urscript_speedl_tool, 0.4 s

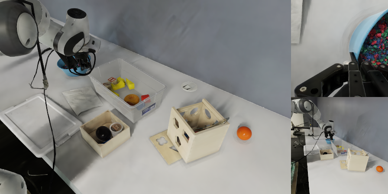R -322 596 939, -19 92 36, -64 -39 66, 5. Camera 661, 0 64 76, 100 1 0

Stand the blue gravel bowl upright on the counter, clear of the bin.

speedl(in_tool([0.004, -0.012, 0.027, -0.01, 0.00, 0.01]), a=5)
rq_move(255)
